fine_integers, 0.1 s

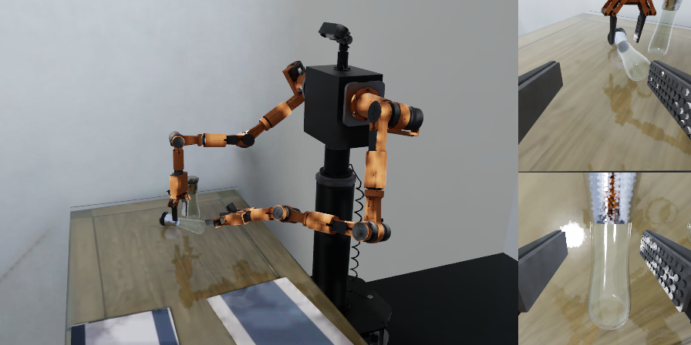R 608 -231 60, 5 5 -100, -70 -71 -7, 61. L 520 8 142, 50 -79 -34, -85 -53 -1, 71. Camera 940 1680 956, -32 -88 -34, -94 34 0
60818,-23095,6009,-28440,11735,-369,6126,52026,808,14168,19266,-10727,13574,7052

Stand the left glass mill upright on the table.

60758,-23482,4286,-28355,11667,-425,6173,52073,1015,13961,19287,-10668,13546,7215
